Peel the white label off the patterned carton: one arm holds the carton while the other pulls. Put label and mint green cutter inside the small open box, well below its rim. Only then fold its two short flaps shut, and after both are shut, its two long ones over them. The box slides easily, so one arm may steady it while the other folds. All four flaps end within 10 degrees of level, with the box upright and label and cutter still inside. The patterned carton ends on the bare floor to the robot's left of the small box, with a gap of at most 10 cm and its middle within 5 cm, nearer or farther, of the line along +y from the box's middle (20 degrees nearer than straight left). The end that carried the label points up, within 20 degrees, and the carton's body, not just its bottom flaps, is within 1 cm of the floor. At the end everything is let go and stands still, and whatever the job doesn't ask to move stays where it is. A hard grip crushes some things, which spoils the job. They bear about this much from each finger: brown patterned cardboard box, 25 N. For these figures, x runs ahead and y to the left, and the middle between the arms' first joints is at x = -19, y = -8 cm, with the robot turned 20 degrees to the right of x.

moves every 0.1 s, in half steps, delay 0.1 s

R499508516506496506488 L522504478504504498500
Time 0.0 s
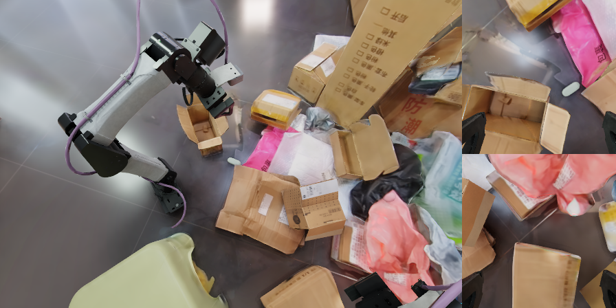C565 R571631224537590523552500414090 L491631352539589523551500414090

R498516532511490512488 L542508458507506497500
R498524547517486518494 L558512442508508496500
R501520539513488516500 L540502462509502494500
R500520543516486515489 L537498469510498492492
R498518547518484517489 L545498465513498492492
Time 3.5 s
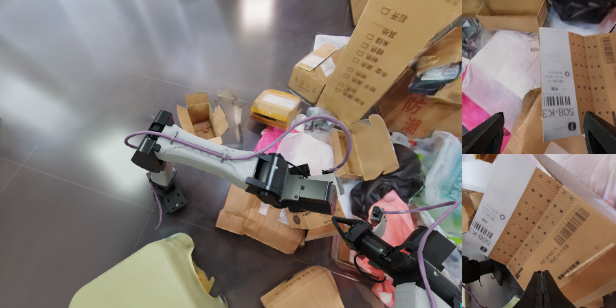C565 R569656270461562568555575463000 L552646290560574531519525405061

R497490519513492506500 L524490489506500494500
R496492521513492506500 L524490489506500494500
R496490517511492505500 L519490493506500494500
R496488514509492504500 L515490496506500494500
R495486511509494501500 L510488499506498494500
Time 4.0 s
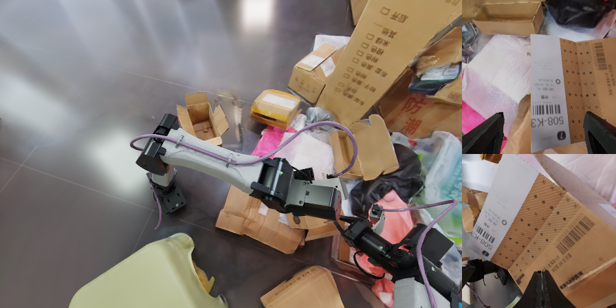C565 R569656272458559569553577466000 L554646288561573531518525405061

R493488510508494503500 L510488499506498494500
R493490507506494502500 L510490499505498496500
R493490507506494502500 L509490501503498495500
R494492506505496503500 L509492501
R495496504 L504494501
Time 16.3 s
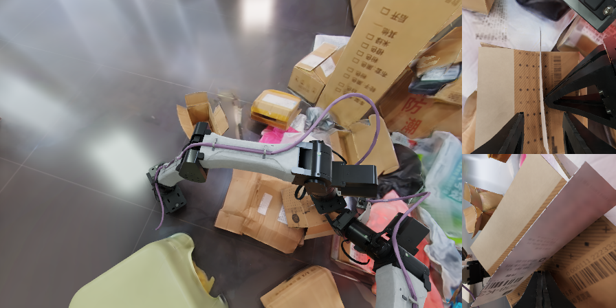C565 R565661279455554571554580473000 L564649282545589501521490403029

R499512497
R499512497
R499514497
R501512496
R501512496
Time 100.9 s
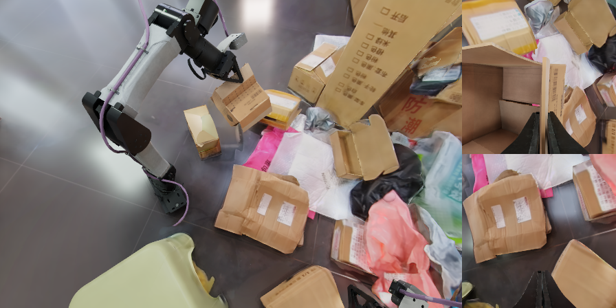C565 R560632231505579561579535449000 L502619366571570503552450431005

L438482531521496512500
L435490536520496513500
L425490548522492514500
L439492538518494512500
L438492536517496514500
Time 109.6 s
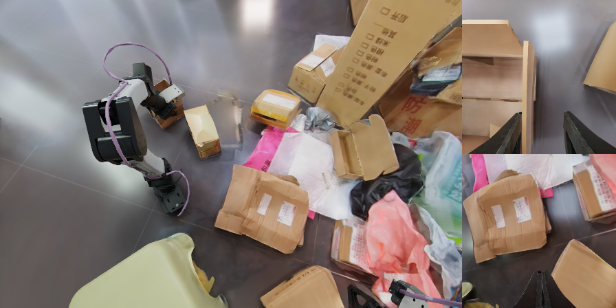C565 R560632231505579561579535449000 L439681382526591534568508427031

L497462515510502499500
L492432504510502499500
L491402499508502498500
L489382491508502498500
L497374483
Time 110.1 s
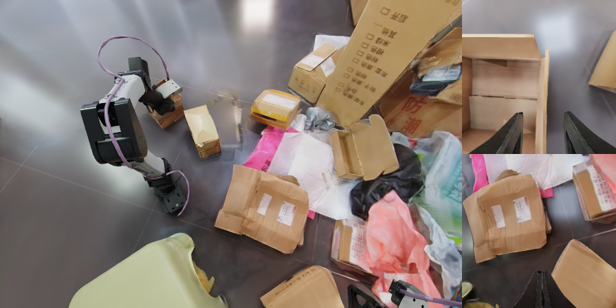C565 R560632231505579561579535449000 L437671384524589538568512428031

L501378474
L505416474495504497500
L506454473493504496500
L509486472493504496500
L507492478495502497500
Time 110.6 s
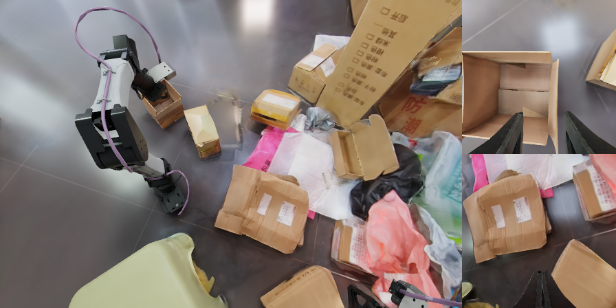C565 R560632231505579561579535449000 L436657383525590537568511427031

L505488489
L504486493
L503486495
L503486499
L501488503
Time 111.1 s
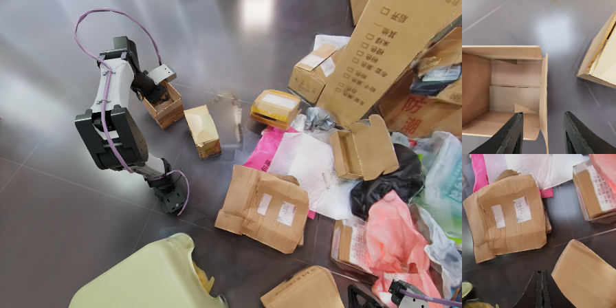C565 R560632231505579561579535449000 L437656381526590536567510427031

L499492504
L501498503
hold
hold
hold
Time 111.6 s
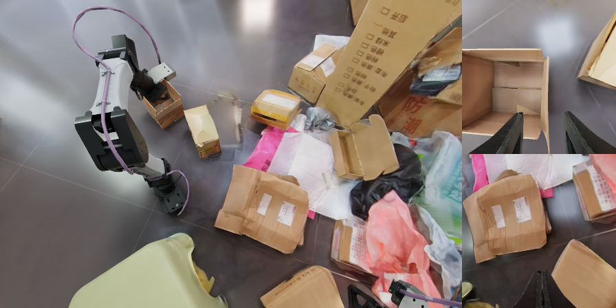C565 R560632231505579561579535449000 L437655381526589537567511427031

hold
hold
hold
hold
hold
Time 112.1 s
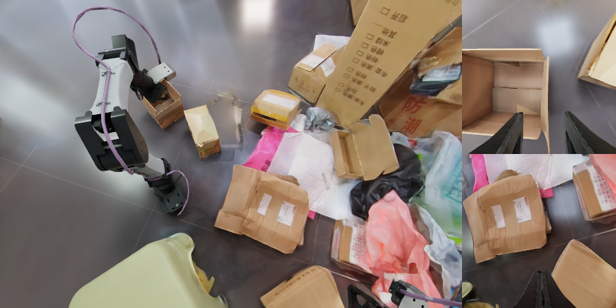C565 R560632231505579561579535449000 L437655381526589537567511427031

hold
hold
hold
hold
hold
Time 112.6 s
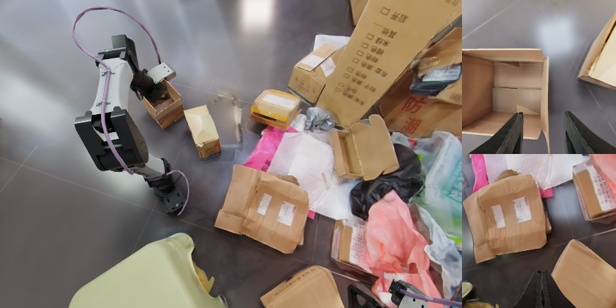C565 R560632231505579561579535449000 L437655381526589537567511427031

done
